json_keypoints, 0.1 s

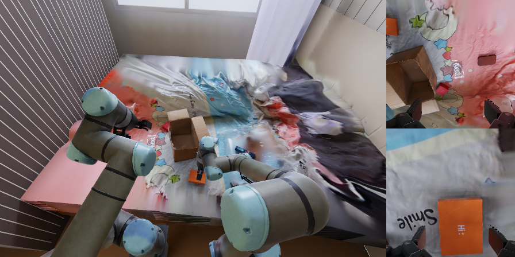R 373 10 64, 0 5 -100, -99 16 0, 88. L 370 313 449, 49 3 -87, -2 100 2, 87. Camera -87 53 987, 66 2 -75, 7 -100 3
{"right": {"points": [372.4, 3.5, 184.3, 426.0, 0.9, 64.3, 319.8, 18.3, 64.7]}, "left": {"points": [311.2, 309.7, 554.0, 368.6, 366.6, 450.3, 370.7, 259.2, 448.2]}}

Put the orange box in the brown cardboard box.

{"right": {"points": [362.1, 15.3, 170.4, 414.7, 13.7, 49.8, 307.7, 25.0, 51.1]}}
